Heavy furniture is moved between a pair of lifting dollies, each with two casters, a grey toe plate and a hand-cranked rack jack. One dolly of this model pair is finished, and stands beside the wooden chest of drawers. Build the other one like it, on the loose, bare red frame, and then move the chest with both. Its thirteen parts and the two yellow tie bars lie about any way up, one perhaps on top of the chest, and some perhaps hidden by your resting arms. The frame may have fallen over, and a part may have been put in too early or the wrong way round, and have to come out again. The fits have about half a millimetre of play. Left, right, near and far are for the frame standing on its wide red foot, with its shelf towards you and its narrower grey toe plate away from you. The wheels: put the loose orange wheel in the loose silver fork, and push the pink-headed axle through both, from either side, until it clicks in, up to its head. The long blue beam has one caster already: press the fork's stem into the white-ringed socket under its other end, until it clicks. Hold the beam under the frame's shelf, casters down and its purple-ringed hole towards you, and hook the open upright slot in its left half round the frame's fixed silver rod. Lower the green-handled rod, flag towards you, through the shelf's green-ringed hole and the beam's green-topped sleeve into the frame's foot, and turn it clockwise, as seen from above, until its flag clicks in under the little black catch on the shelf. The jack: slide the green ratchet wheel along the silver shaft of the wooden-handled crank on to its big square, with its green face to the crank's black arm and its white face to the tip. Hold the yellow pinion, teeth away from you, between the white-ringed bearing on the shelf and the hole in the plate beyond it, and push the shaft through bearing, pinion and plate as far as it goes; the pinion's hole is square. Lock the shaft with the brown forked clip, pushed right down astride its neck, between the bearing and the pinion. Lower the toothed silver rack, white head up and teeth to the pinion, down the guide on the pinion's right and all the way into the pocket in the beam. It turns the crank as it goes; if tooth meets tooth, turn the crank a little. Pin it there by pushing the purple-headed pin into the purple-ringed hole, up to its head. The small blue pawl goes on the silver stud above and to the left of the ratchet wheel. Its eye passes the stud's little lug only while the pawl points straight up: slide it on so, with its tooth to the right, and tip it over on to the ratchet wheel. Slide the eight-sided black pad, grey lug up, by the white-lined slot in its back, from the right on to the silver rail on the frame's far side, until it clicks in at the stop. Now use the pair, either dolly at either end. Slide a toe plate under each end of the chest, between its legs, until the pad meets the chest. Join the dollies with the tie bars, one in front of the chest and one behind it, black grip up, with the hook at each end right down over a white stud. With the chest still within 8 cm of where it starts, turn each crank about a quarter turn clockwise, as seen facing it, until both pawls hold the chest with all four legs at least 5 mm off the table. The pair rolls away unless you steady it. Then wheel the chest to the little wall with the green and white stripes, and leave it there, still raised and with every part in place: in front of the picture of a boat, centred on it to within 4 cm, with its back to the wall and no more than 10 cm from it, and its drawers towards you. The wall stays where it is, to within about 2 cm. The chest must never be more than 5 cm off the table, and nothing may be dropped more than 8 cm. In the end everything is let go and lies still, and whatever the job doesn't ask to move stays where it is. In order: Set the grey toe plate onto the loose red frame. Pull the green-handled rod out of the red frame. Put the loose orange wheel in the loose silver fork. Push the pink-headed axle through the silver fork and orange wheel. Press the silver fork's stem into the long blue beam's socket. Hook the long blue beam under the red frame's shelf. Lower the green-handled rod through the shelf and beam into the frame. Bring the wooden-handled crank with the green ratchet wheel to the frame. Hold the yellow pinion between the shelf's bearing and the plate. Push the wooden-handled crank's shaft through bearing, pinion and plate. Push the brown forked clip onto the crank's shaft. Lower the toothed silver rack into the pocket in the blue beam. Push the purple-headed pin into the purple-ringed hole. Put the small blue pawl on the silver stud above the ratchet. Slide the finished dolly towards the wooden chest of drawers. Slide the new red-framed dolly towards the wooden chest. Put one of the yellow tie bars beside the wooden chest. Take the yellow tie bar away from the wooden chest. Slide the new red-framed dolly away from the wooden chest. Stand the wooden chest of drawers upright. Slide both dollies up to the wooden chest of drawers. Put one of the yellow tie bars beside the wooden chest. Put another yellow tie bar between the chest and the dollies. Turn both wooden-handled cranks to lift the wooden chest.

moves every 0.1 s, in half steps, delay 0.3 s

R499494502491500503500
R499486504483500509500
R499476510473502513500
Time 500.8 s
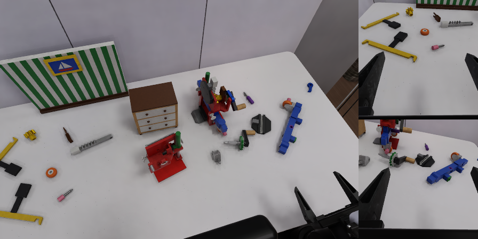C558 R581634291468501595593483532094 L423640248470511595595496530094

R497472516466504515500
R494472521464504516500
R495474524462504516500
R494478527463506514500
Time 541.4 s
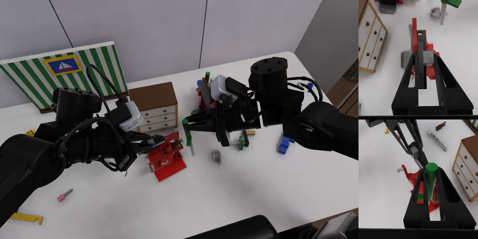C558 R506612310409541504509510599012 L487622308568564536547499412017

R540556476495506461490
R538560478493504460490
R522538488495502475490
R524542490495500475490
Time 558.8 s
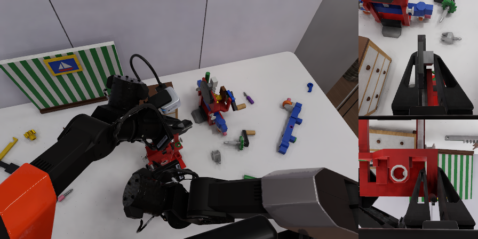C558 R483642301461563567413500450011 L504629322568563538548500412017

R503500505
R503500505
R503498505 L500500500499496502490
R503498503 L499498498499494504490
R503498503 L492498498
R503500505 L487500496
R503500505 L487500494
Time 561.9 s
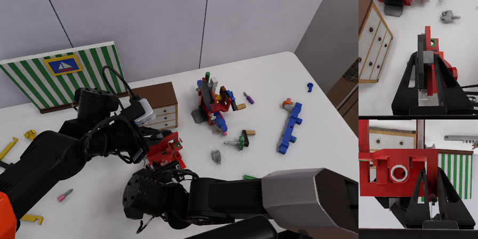C558 R483642301461563567414500450011 L491629315567564539550501413017

L493498496
L493498496
L493498496
L493498496
L493498496
R501500502500500500514 L493498496498500499514
R501500502500500500514 L493498496498500499514
R499498502500500500511 L494498498500498500512
R493490496
R493492496 L502504501
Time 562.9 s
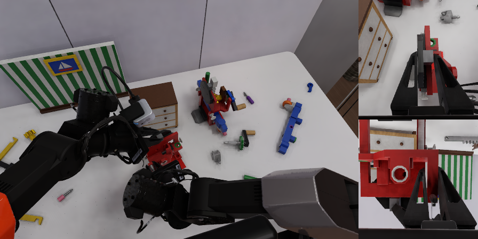C558 R484644302462564567413501450022 L490629314567564538550500413028

R495492496
R494492498
R504478487 L489488495
R510464472501500504500 L476476489
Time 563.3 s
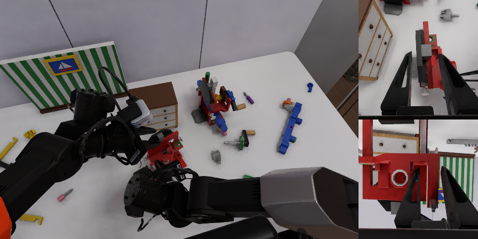C558 R484644302462564567413501450023 L490629314567564539550500413030

R517456455 L451482481498488501526
R523444450 L434490483498476501526
R517458465 L451498483498482499516
R527488479502496501521 L453510488500478500500
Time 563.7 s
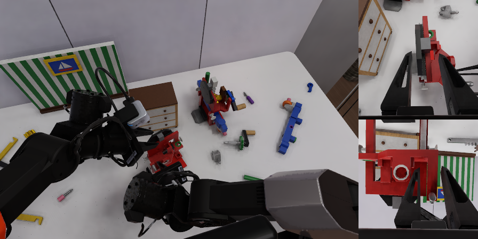C558 R486640298463564567413501451023 L486627313565564540552500414040

R546516486504498495521 L443522489498470501500
R544522486504498493512 L450522487496476501500
R546522499499500496500 L457514489498480499500
R554526514496504499500 L455516491499476502500
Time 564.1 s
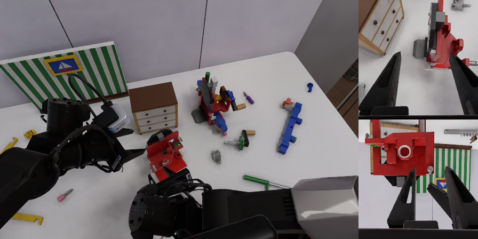C558 R492637293463563568413502451043 L475630310557566549566498425055

R568534524495506496500 L447524489498472501500
R549522519497506497500 L467514490498484499500
R546520522496508499500 L467512492499484502500
R552524530492512500500 L458516494499478502500
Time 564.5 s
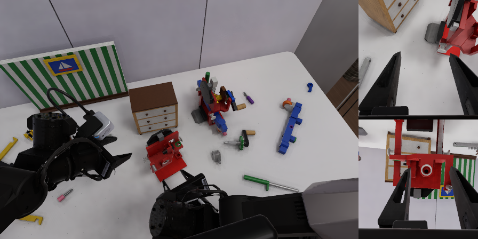C558 R501643295466565568412504452044 L466634309548568556577497437055

R565530540490516499500 L449522489498474501500
R544518528494512500500 L467516492498482499500
R542518527493512502500 L467514492498482499500
R549524531491514502500 L459518492498478501500
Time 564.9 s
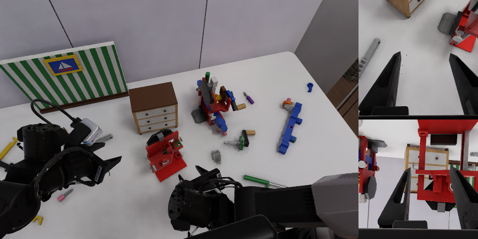C558 R511648300472568568409504458044 L458638307539569561585498448055

R565528542490516499500 L449524489498474501500
R544518528492510500500 L467514492498482499500
R545518526493512502500 L465514492498482501500
R550524529491516502500 L458518494498478501500
